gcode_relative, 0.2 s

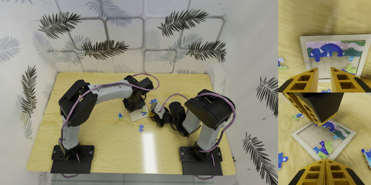R 206 -72 15, 37 80 -47, 91 -42 -1, 0. L 229 15 34, 1 -1 -100, 37 -93 2, 17. Camera -123 -16 866, 48 1 -88, 1 -100 0

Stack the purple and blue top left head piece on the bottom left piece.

T1 G91 G1 X0.5 Y-0.6 Z0.0 A0.0 B0.0 C-0.2 S0.0
T2 G91 G1 X0.1 Y0.4 Z-0.1 A0.0 B-0.1 C-0.1 S17.8
